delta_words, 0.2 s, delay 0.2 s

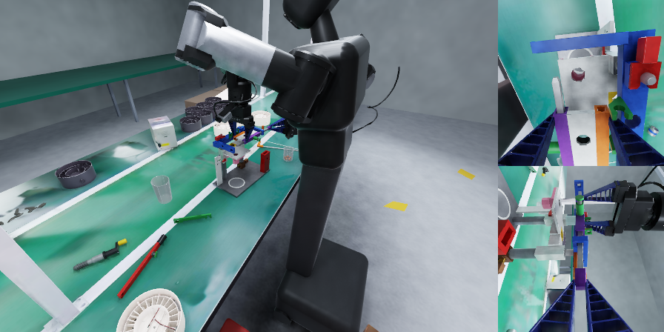R 106 433 960, -93 -1 -37, 1 -100 0, 14. L -36 423 830, -4 100 -7, -75 2 66, 64. Camera 644, 0 56 83, 100 0 0

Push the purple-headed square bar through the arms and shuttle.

R left 6 up 1 near 8 tipaway 0 close 14 L right 0 tipaway 0 close 42
